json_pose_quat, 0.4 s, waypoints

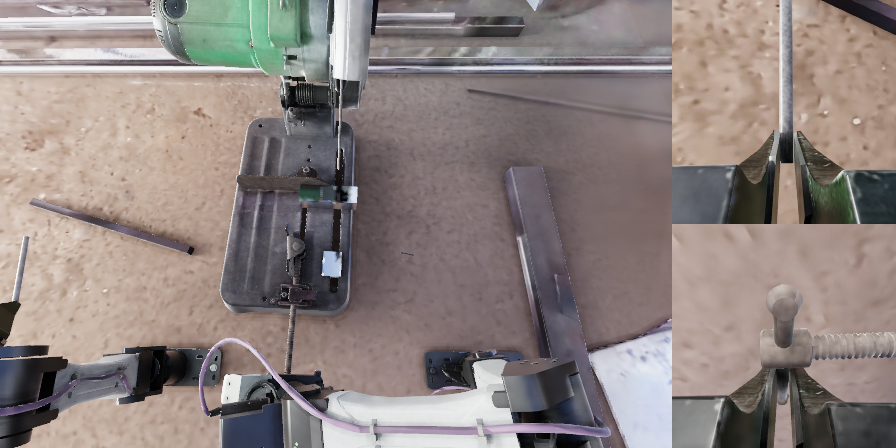R -30 28 67, 7 25 -97, 100 -6 5, 8. L 107 576 124, 85 13 -51, 18 -98 4, 10. Camera 56 -31 738, 33 1 -94, 1 -100 -1
{"right": {"position": [-0.030, 0.028, 0.067], "rotation": [0.069, -0.719, -0.683, -0.112], "gripper": 0.008}, "left": {"position": [0.107, 0.576, 0.124], "rotation": [0.027, -0.863, -0.086, -0.496], "gripper": 0.010}}

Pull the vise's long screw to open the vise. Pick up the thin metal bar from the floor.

{"right": {"position": [-0.052, 0.029, 0.067], "rotation": [0.083, -0.713, -0.690, -0.089], "gripper": 0.000}, "left": {"position": [0.113, 0.578, 0.139], "rotation": [0.039, -0.857, -0.076, -0.508], "gripper": 0.000}}
